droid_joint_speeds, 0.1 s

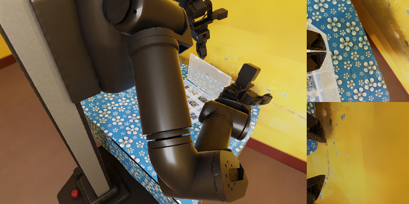R joints 24 -47 8 -122 -43 2 -28, 479 -317 211, 97 -2 -26, -2 -100 0, 64. L joints -87 24 -96 -85 146 37 65, 491 10 198, 25 -8 -96, -28 -96 0, 0. Camera -205 -534 697, 42 59 -69, 81 -58 0

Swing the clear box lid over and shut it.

[0.00, 0.00, 0.00, 0.00, 0.00, 0.00, 0.00, 0.30, 0.25, 0.24, 0.17, -0.63, -0.08, -0.32, 0.35, 1.00]
